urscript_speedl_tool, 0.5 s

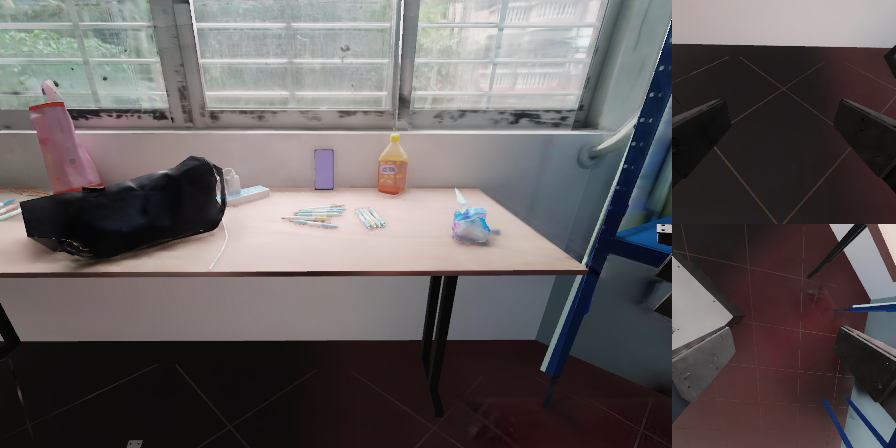R 464 267 368, -9 98 18, 65 -8 75, 86. L -405 749 428, -1 67 74, 100 0 1, 86. Base. Head 0 24. Camera 379, 0 41 91, 100 0 0

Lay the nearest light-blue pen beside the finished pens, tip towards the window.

speedl(in_tool([0.045, -0.119, 0.023, 0.15, -0.35, -0.04]), a=5) # right
rq_move(0) # right
speedl(in_tool([0.000, 0.000, 0.000, 0.00, 0.00, 0.00]), a=5) # left
rq_move(0) # left
set_base([0.000, 0.000, 0.000])
set_head([0.00, 0.00])
